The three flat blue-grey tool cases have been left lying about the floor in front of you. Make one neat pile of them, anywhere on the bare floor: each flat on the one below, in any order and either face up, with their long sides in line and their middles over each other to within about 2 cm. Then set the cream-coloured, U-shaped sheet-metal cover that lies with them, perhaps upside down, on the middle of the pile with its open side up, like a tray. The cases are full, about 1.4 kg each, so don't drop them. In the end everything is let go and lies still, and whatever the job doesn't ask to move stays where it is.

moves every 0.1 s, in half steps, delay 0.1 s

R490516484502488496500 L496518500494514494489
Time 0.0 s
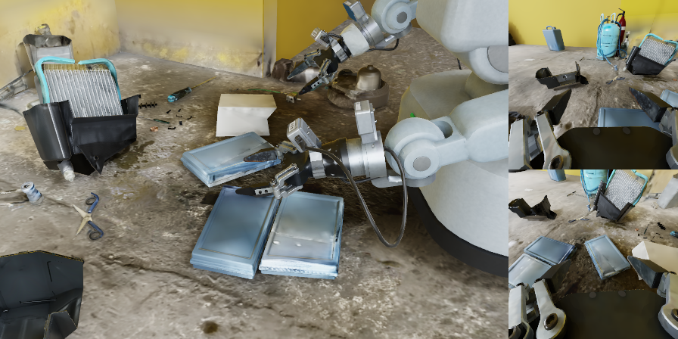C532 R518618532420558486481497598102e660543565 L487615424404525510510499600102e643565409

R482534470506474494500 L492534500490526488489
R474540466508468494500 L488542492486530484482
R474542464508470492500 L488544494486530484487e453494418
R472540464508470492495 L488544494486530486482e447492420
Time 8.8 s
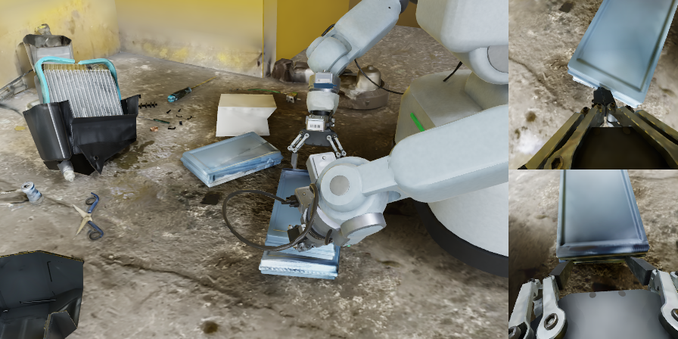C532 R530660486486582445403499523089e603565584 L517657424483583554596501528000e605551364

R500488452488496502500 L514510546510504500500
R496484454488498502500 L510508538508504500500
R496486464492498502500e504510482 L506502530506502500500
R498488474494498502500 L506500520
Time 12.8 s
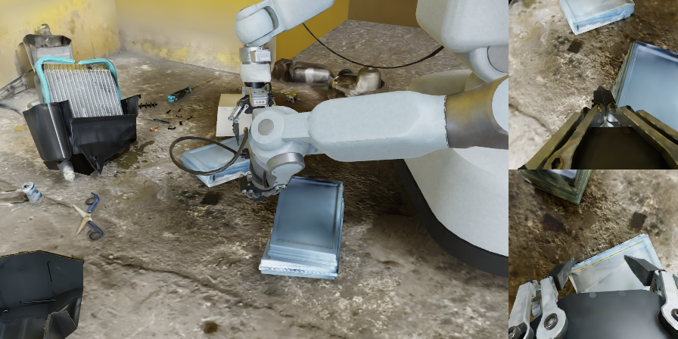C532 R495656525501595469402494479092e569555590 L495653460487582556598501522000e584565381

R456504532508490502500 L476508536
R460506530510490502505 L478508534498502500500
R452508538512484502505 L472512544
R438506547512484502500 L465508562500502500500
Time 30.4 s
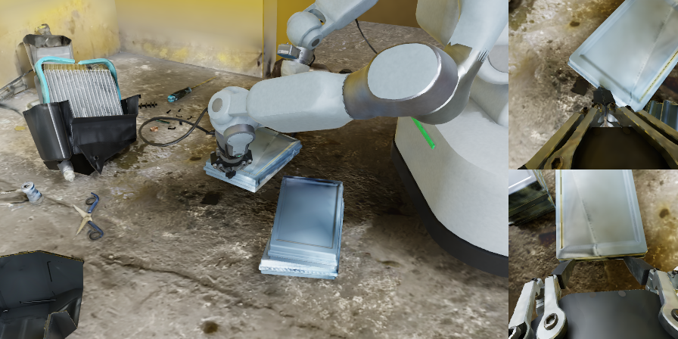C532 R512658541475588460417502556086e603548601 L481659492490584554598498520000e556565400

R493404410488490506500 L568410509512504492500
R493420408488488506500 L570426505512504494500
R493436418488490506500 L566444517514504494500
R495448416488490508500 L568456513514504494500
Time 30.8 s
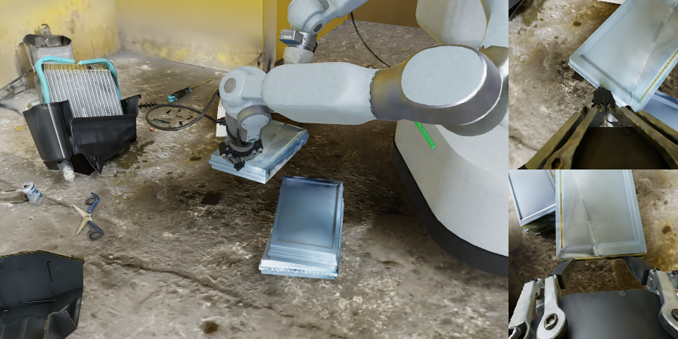C532 R515648532479588457414505552086e603546604 L486648482489585552597497525000e563562387

R497454408490488508500 L570460505514502494500
R497458408488488506500e482512492 L568466505514502494500
R495458404488488508500e480514490 L566472503514500496500
R499462402490488508500 L566472501514500496500
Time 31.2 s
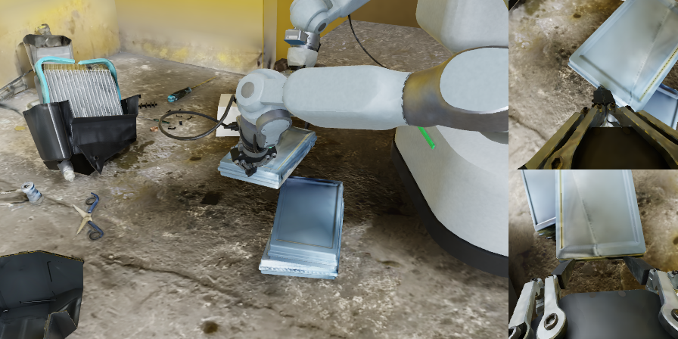C532 R518646523482588456412505547086e601547603 L492646471487584552595496529000e572560378

R501464404488490506500 L566474505514502496500
R499462404488490506500 L564474503514500496500
R501462402488488508500 L564472501514500498500
R501462404488488508500 L562476503512502496500e540476464
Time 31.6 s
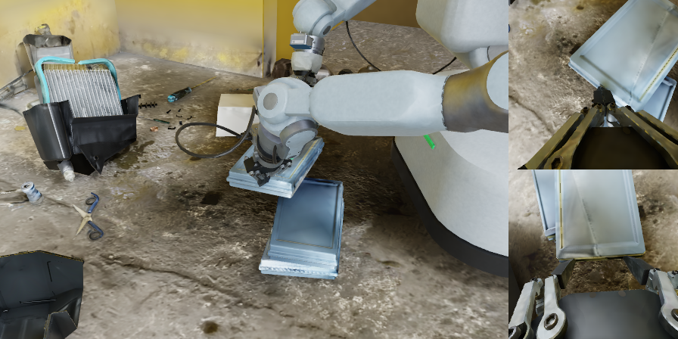C532 R521646513485588455409505542086e599550600 L499645460484584551594496535000e581556371

R503464402488488506500 L562476505514500496500e538472466
R503464398488488506500 L562472501514500498500
R505462402488488504500 L562476503514500498500
R505462404488488504500 L560476506514500498500
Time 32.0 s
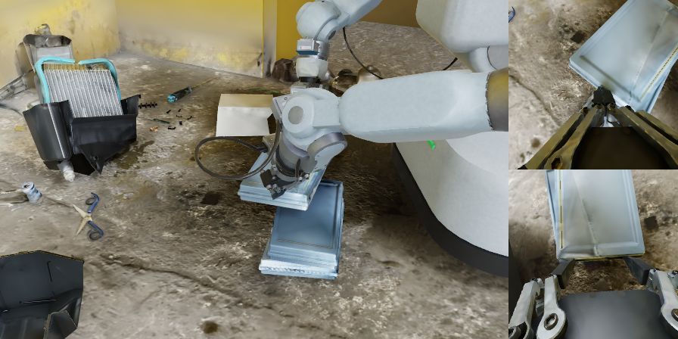C532 R524646504487588455407505537086e597553597 L505645450482584550592496540000e588551363

R507464400488488506500 L560474502514498498500
R509464404488488506500 L556476506514500496500
R509464404488488504500e470518480 L556478506514500498500
R509464400490488504500 L554474500514498500500
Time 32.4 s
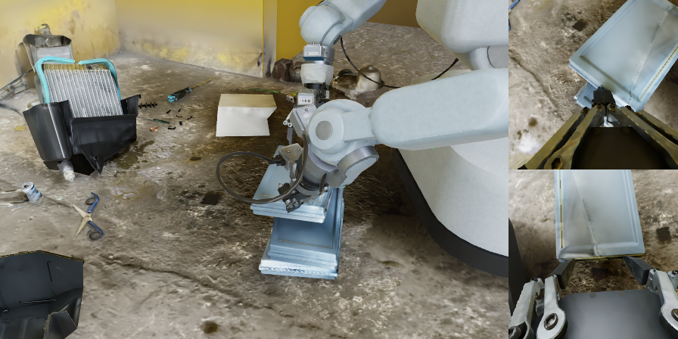C532 R528646493490588454405505531086e593557594 L512645438479584549589496545000e597543357

R509464412490490504500 L548476512514500498500
R507472426492492502500 L542480530514502498500
R503476436494492504500 L538480538516502498500
R502482442492492504500 L534488544516504498500
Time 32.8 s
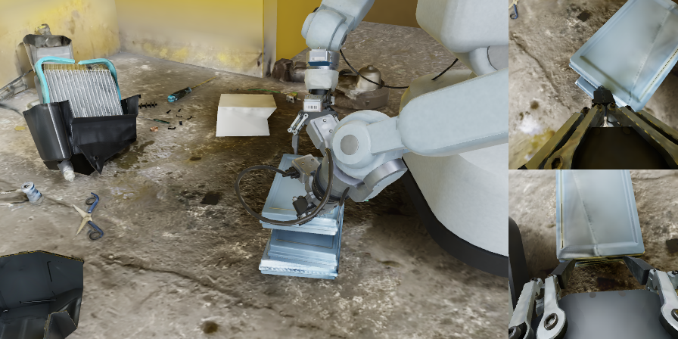C532 R530646484492588453404505527086e580554595 L517646429476585548587497550000e602537353

R500488450490494504500 L526496556516506498500
R494488452490496504500e478504488 L518502556514506498500
R494486450488496504500e476502488 L518506550512506498500
R492486456488496502500 L514502542510506500500
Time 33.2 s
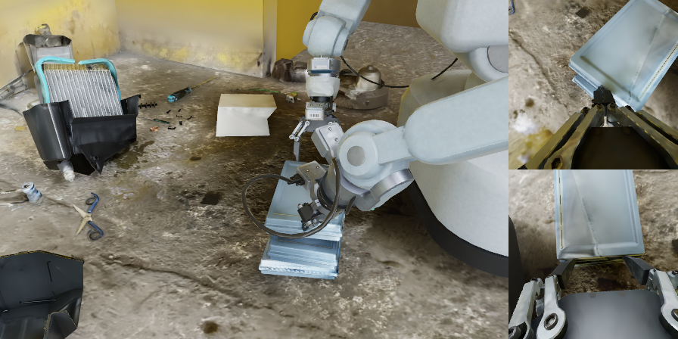C532 R531650484492589455403505526086e575553595 L518649428476584549587496550000e603537353

R496486460490498502500 L512500536508504498500
R498488468492500502500 L510498526506502498500
R500494478494500502500 L506498518504502500500
R504496500496500500500e488486510 L498496496502502500500
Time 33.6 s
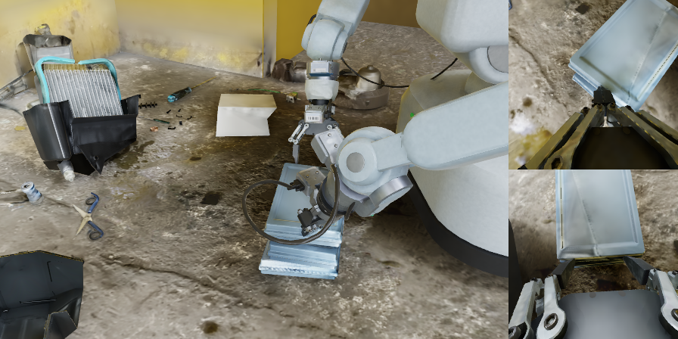C532 R531652483492588454403505525087e573552595 L518651428476584548587496550000e602538354

R508498520498500500500e490474520 L490496472500500500500
R506496520 L490498474
R502482520 L492482478
R502462512 L496464488
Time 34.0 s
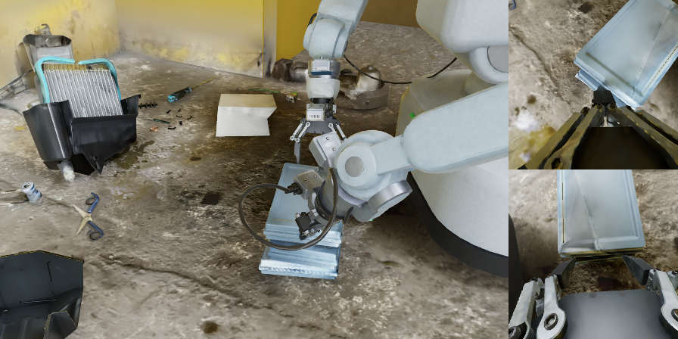C532 R532651485492588453403505525086e572549597 L517650424476584548586496550000e602536352

R500438514 L496438490
R500424512e480452530 L500422496
R496446504e478464520 L502446502
R496480502 L502480506
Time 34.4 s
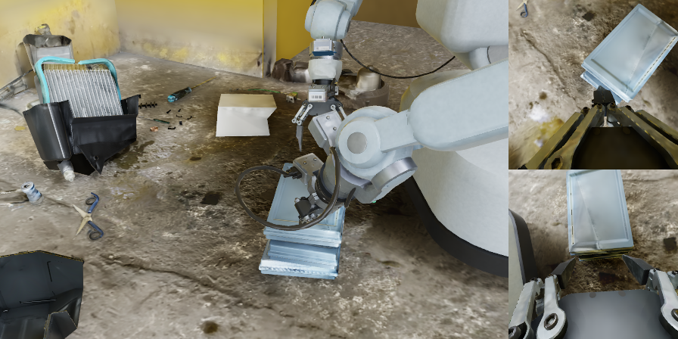C532 R533640487492588452404506526086e572544602 L516639421476584548586496551000e602529349

L506498508
L504498506
L504498506
L504498506
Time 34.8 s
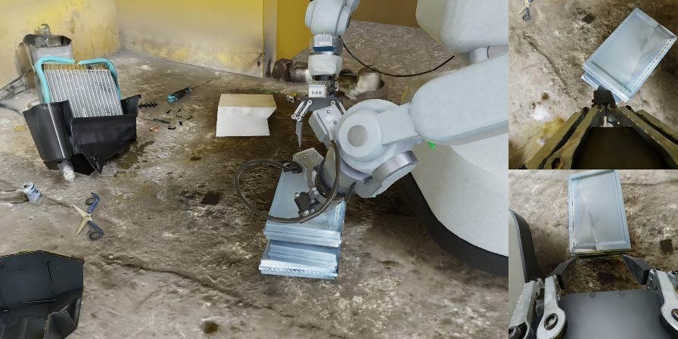C532 R533639487492588452403505525086e571542602 L516638421476584548586496550000e602527348

L502498504
hold
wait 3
R496504530500510500500
R494508560498518500500
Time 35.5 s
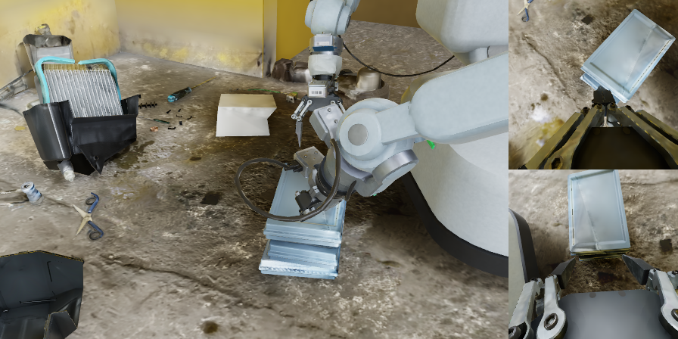C532 R532639488491588453404505526086e572541603 L516638422476584548587496550000e602527348

R497514578496520500500
R500508546496512500500
R498510546498514500494
R494508556496518500494e522460526
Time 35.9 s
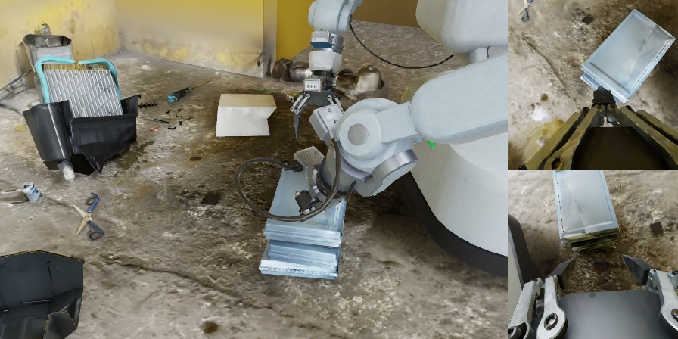C532 R531640499486587452407505536086e578535609 L516638422476584548587496550000e602527348

R497514578496520500500e526450530
R498512550498512500500
R500512550500512500500
R494508558496518502500
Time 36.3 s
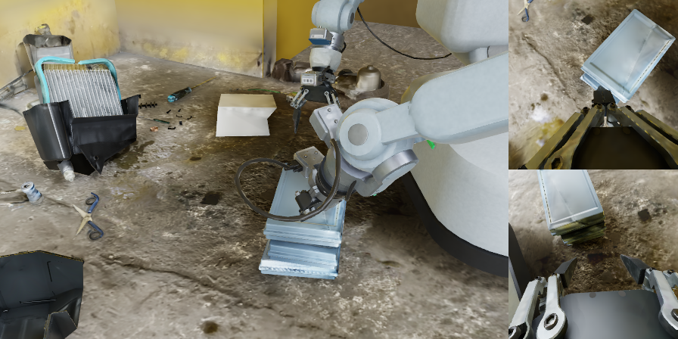C532 R530642511481585452412506546081e582528613 L516638422476584548587496550000e602527348

R495514580496522500500
R500512550498512500500
R498512550500512500494
R494510558496518500494
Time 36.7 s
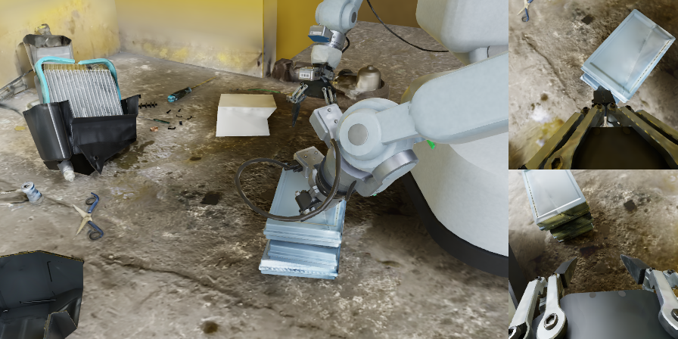C532 R529643522474584452418507557080e586521616 L516638422476584548587496550000e602527348

R495516582498522500500
R498512552498512500500
R498510550498512500500
R494508560496518502500
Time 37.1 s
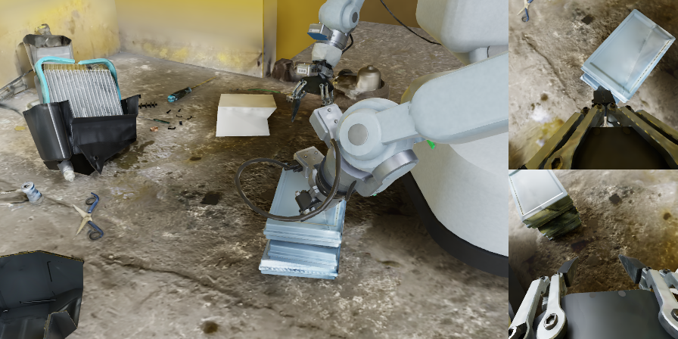C532 R528645533468582453425508565076e589516618 L516638422476584548587496550000e602527348

R497516582498520502500
R500512552500512500500
R500512552498512498494
R496510560496518500494
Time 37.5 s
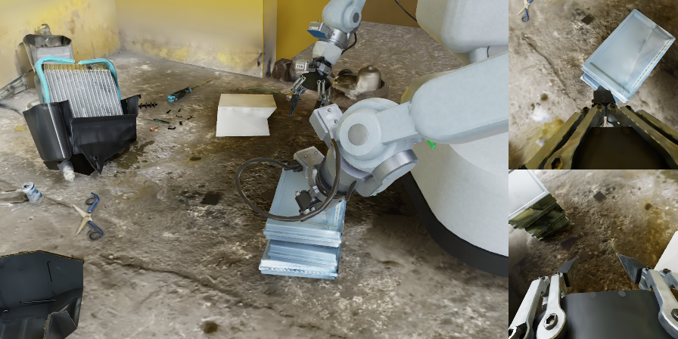C532 R527646544462581455433509573075e591512619 L516638422476584548587496550000e602527348

R497516584498520500500
R500512550498512500500
R500512550498512500500
R498510560496518500500
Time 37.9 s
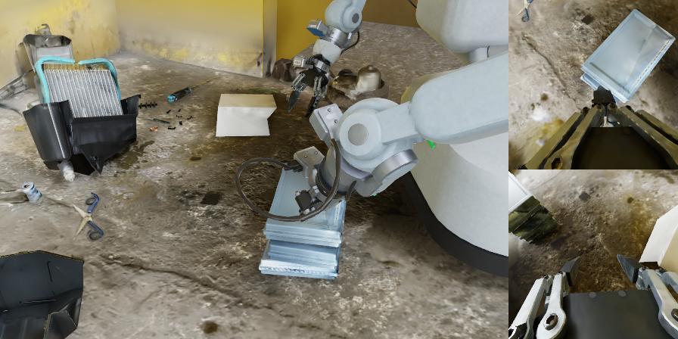C532 R525648556457579457441511580071e592510620 L516638422476584548587496550000e602527348

R501516582498520500500
R502512552500512500500
R502512550498512500494
R496510560496518500494
